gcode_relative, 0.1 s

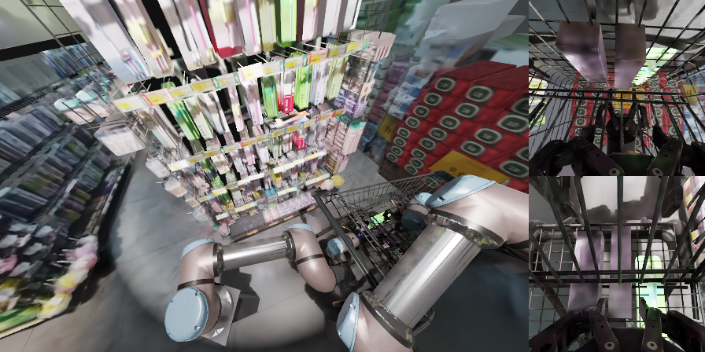R 597 -529 554, -5 8 -100, 85 53 0, 56. L 537 -441 621, 53 -84 -8, 84 54 0, 88. Camera 106 19 1564, 59 25 -77, 24 -96 -13

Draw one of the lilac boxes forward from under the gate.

T1 G91 G1 X-0.1 Y0.7 Z-3.7 A0.0 B0.0 C0.0 S56.0
